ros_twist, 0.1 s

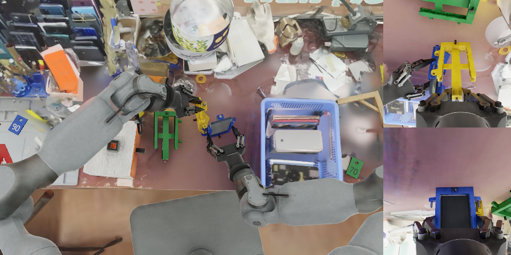R 444 -129 64, 87 12 -48, -14 99 0, 79. L 500 -78 168, -1 -61 -79, 100 -1 0, 20. Camera 177 11 1228, 24 -4 -97, -18 -98 0

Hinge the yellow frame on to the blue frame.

right_twist: {linear: {x: 0.000, y: 0.000, z: 0.000}, angular: {x: 0.00, y: 0.00, z: 0.00}}
right_gripper: {position: 0.038}
left_twist: {linear: {x: 0.005, y: 0.010, z: -0.005}, angular: {x: 0.08, y: -0.01, z: 0.09}}
left_gripper: {position: 0.000}
